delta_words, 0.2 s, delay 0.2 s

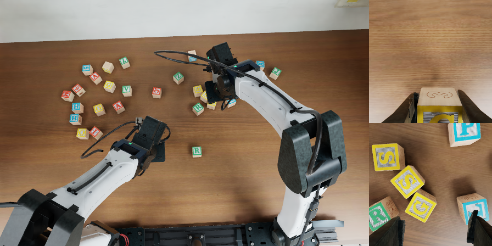R 110 708 376, -6 95 30, 98 0 19, 52. L -107 755 199, 2 94 33, 100 -3 3, 29. Camera 793, -1 93 36, 100 1 0

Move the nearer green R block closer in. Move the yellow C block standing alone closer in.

R right 23 down 12 away 83 ccw 8 open 5 L left 7 down 20 near 12 tipnear 2 ccw 1 tipleft 2 close 11
